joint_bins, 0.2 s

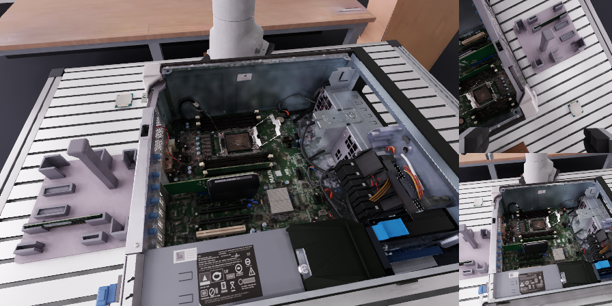R joints -4 -36 0 -157 -1 121 31, 337 -27 327, -1 -1 -100, 17 -99 1, 78. Camera 576 294 434, -51 -27 -82, -47 88 0

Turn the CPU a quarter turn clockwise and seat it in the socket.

122 139 127 127 128 140 98 255
